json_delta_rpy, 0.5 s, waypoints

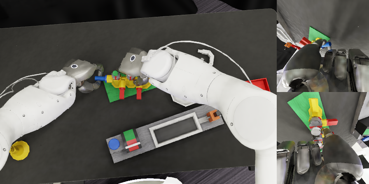R 522 3 71, 0 0 -100, -79 -61 0, 30, tips -50 -79 199, -47 -117 198, -28 -76 99, -8 -78 92, 10 -84 81. L 534 118 42, -3 -31 -95, 99 -12 1, 11, tips -39 90 195, -39 111 196, -19 77 101, 2 79 94, 19 86 84. Camera 241 7 956, 25 -2 -97, -10 -100 0

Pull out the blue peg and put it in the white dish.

{"right": {"position": {"x": -0.1, "y": -0.2, "z": 0.0}, "rotation": {"roll": -0.1, "pitch": 0.0, "yaw": 0.0}, "grip": 0.00, "thumb": {"thumb_x": -0.1, "thumb_y": 0.1, "thumb_z": 0.0}}, "left": {"position": {"x": 0.9, "y": 10.7, "z": -0.9}, "rotation": {"roll": 0.1, "pitch": 0.1, "yaw": 0.0}, "grip": 0.00}}
